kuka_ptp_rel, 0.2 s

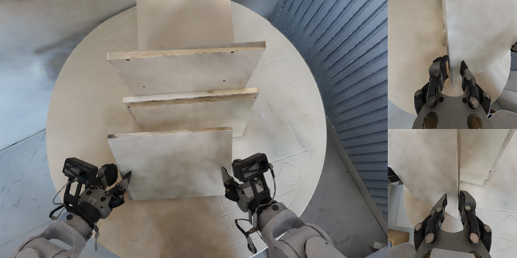R joints -103 -48 58 -124 -49 18 23, 308 -82 144, 65 50 -58, 38 -87 -31, 27. L joints 120 -50 -77 -124 49 6 -19, 295 176 146, 69 -42 -59, -30 -91 30, 27. Camera 300 -7 896, 14 1 -99, 0 -100 -1

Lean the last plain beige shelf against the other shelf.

R: PTP_REL {A1 -1.05, A2 1.26, A3 1.52, A4 3.68, A5 -1.70, A6 -5.01, A7 -9.47}
R: GRIP(21.5)
L: PTP_REL {A1 -2.89, A2 -3.15, A3 4.27, A4 3.49, A5 7.43, A6 -0.16, A7 7.02}
L: GRIP(21.6)
